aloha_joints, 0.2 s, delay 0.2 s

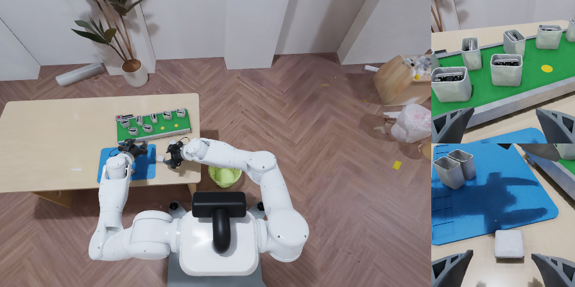R joints -24 -91 -10 -60 64 19 13, 432 268 70, 14 76 -64, 98 -18 0, 57. L joints 99 -44 -97 -91 -38 27 -15, 505 413 102, 84 -13 -53, -16 -99 0, 60. Camera -83 3 1227, 46 1 -89, 0 -100 -1
[1.722, -0.768, -1.692, -1.580, -0.667, 0.476, -0.268, 0.71, -0.425, -1.581, -0.173, -1.056, 1.113, 0.339, 0.229, 0.68]

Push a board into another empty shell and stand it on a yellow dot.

[2.104, -1.262, -1.862, -2.067, -0.631, 0.526, 0.443, 0.72, -0.435, -1.605, -0.191, -0.999, 1.098, 0.311, 0.255, 0.68]
